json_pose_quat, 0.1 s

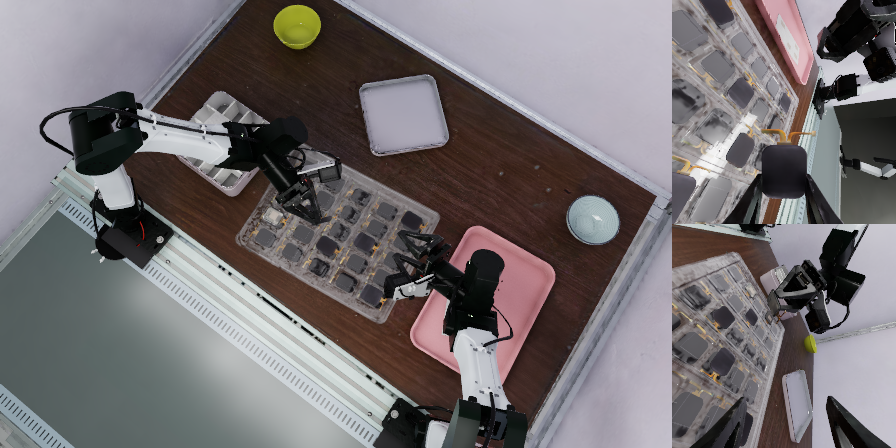R 264 -137 150, 11 95 -29, 44 22 87, 64. L 224 45 109, -19 -88 -44, -45 -32 83, 33. Camera -17 -179 1175, 23 16 -96, 58 -81 0
{"right": {"position": [0.264, -0.137, 0.150], "rotation": [0.089, -0.213, -0.776, -0.587], "gripper": 0.064}, "left": {"position": [0.224, 0.045, 0.109], "rotation": [0.525, 0.812, -0.250, 0.044], "gripper": 0.033}}

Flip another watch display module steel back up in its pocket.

{"right": {"position": [0.267, -0.099, 0.165], "rotation": [0.063, -0.105, -0.750, -0.650]}, "left": {"position": [0.240, 0.030, 0.150], "rotation": [0.623, 0.761, -0.179, 0.024], "gripper": 0.023}}
